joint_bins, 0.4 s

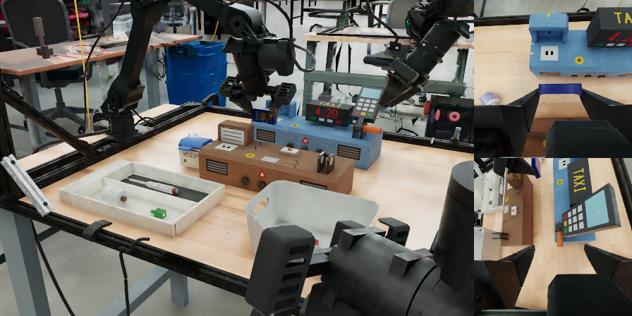R joints -47 85 65 -56 -31 -36, 162 -201 161, -20 50 -84, 96 -6 -27, 79. L joints 2 115 91 -64 -30 -86, 89 77 116, 50 -1 -87, -2 -100 0, 61. Camera -844 -372 426, 81 45 -38, 49 -87 -1

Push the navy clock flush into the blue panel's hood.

128 128 128 128 128 128 254 128 128 132 124 128 128 64
